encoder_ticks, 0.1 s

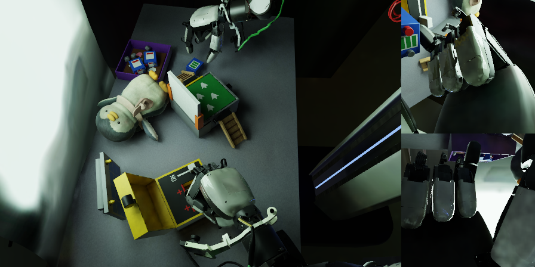R joints -42 -59 57 -98 -56 84, 474 -233 51, 42 66 -62, -84 54 0, 55, tips 40 112 71, 44 32 77, 24 75 5, 38 73 -10, 51 70 -25. L joints 67 -51 80 32 -71 61, 456 251 108, 7 -29 -95, 35 -89 30, 25, tips 35 -94 74, 37 -43 77, 22 -73 12, 37 -72 -1, 51 -71 -14. Camera 461 380 678, 1 -46 -89, -100 -2 0
1566,1372,2700,937,1415,3007,55,40,112,71,44,32,77,24,75,5,38,73,-10,51,70,-25,2815,1463,2957,2411,1235,2740,25,35,-94,74,37,-43,77,22,-73,12,37,-72,-1,51,-71,-14

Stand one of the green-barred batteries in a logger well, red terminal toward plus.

1566,1372,2700,937,1415,3007,61,40,111,71,44,32,77,24,75,5,38,73,-10,51,70,-25,2840,1436,2976,2387,1216,2759,0,35,-94,74,37,-43,77,22,-73,12,37,-72,-1,51,-71,-14
